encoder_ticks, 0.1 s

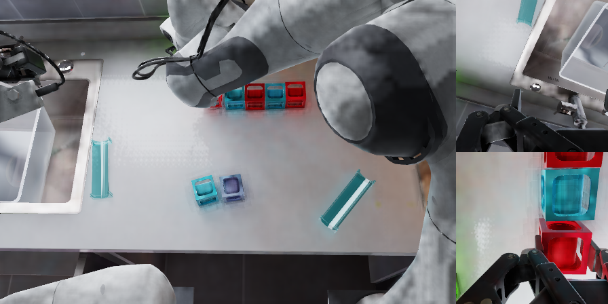R joints 12 33 22 -115 -21 145 -43, 496 109 39, 0 0 -100, -100 0 0, 45. L joints 16 -44 10 -158 8 132 -4, 349 402 314, 27 11 -96, -39 92 0, 88. Camera -2 2 912, 37 7 -92, 2 -100 -7
2187,2419,2296,739,1812,3696,1556,45,2226,1548,2164,247,2137,3550,2002,88

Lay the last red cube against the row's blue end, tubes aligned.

2181,2414,2295,729,1813,3702,1548,4,2226,1548,2164,247,2137,3550,2002,88
